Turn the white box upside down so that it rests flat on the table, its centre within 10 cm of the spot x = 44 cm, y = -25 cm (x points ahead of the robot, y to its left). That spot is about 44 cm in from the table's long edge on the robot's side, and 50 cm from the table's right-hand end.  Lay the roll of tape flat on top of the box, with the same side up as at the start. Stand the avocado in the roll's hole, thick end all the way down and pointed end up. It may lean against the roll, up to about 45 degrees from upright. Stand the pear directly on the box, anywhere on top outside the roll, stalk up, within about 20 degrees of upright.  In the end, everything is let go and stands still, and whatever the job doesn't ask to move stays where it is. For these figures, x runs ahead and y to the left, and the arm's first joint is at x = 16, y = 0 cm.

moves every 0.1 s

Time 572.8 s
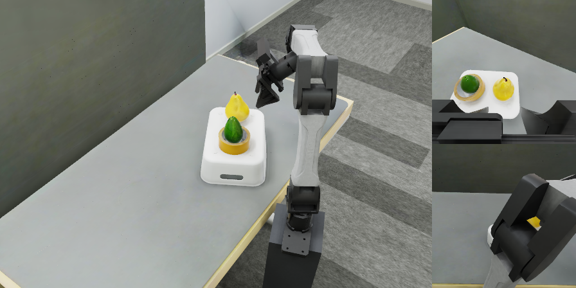C543 R533705514424564504504499600074

hold
hold
hold
hold
hold
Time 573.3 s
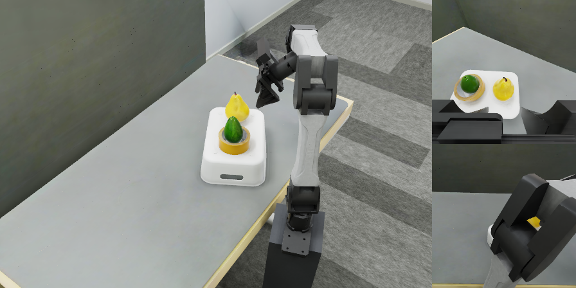C543 R533705514424564504504499600074

done
